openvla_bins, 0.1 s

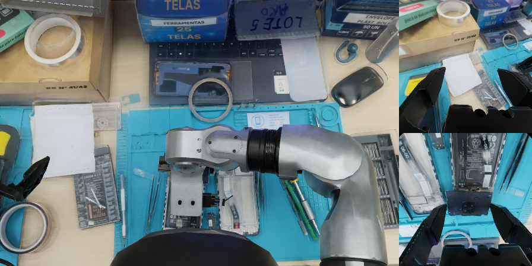R -16 64 647, 2 27 96, -100 -6 3, 68. L -270 30 521, 31 -59 75, 93 33 -13, 82. Camera 687, 0 -26 -97

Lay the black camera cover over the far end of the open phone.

128 128 128 128 128 128 177 128 128 128 128 128 128 255
